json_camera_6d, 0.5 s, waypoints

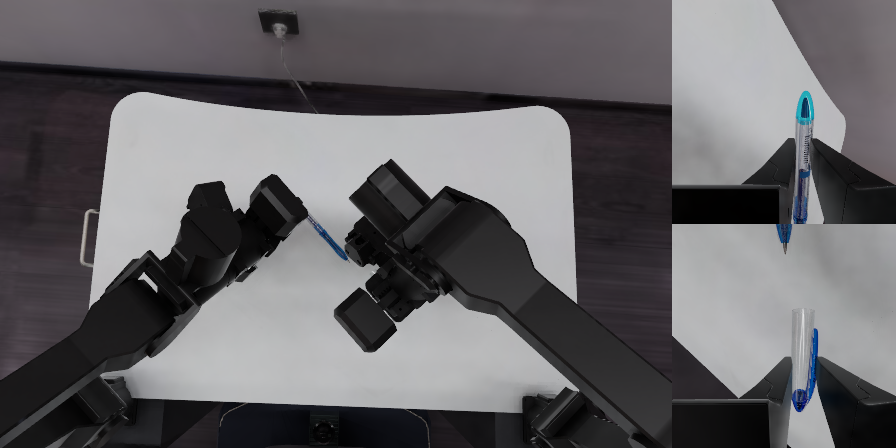R 71 84 636, -18 31 93, 73 -60 34, 12. L -57 -22 660, 57 -48 66, 49 -45 -75, 7. Camera 751, 0 -16 -99
{"right": {"position": [0.071, 0.084, 0.636], "rotation": [-0.663, -0.739, 0.115, 0.726, -0.598, 0.341], "gripper": 0.012}, "left": {"position": [-0.057, -0.022, 0.660], "rotation": [-0.659, -0.752, 0.022, 0.485, -0.447, -0.752], "gripper": 0.007}}

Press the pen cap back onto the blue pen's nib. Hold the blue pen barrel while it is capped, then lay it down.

{"right": {"position": [0.066, 0.082, 0.635], "rotation": [-0.679, -0.725, 0.112, 0.707, -0.606, 0.364], "gripper": 0.000}, "left": {"position": [-0.041, -0.021, 0.657], "rotation": [-0.688, -0.717, 0.112, 0.323, -0.441, -0.837], "gripper": 0.000}}
